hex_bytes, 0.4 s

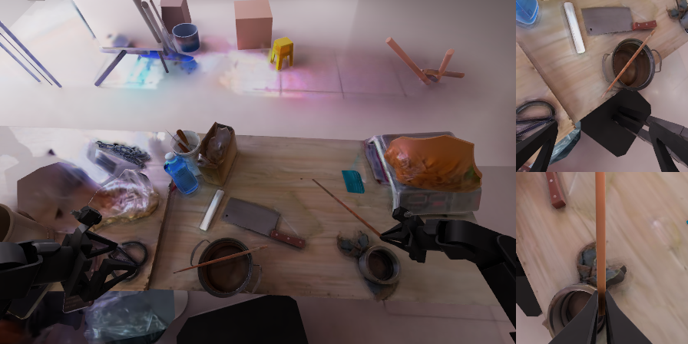R 367 622 123, -50 85 18, 54 13 83, 6. L -290 484 53, 50 84 19, 77 -34 -53, 92. Base. Camera 745, 0 88 47, 100 -1 0

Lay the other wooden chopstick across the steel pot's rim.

A266898E19268AA5F2FFF80080080080080080015D800800800
